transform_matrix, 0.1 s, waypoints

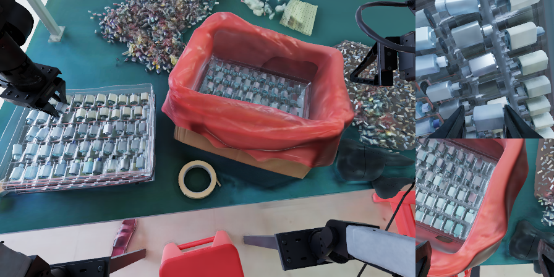R 280 -358 309, 47 -1 -88, -1 -100 1, 98. L 386 318 134, -1 3 -100, 94 -33 -2, 36. Camera 63 0 547, 44 -10 -89, -12 -99 6
right matrix: 0.883 -0.015 0.469 0.280 -0.011 -1.000 -0.011 -0.358 0.469 0.005 -0.883 0.309; gripper: 0.098
left matrix: 0.329 0.944 -0.011 0.386 0.944 -0.328 0.031 0.318 0.025 -0.020 -0.999 0.134; gripper: 0.036

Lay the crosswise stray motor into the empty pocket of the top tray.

right matrix: 0.883 -0.015 0.469 0.280 -0.011 -1.000 -0.011 -0.358 0.469 0.005 -0.883 0.310
left matrix: 0.186 0.982 -0.018 0.390 0.982 -0.185 0.038 0.320 0.034 -0.025 -0.999 0.123; gripper: 0.026
